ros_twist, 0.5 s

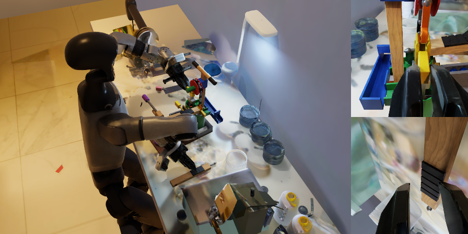R 229 -175 35, 49 -53 -69, -10 76 -64, 24. L 305 78 161, 19 -96 -21, -98 -19 0, 8. Camera -43 -771 1028, 22 63 -75, 94 -33 0

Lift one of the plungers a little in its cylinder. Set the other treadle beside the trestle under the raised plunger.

right_twist: {linear: {x: 0.015, y: -0.004, z: 0.004}, angular: {x: 0.58, y: 0.31, z: -0.10}}
right_gripper: {position: 0.044}
left_twist: {linear: {x: 0.000, y: -0.001, z: 0.015}, angular: {x: 0.00, y: 0.00, z: 0.00}}
left_gripper: {position: 0.000}
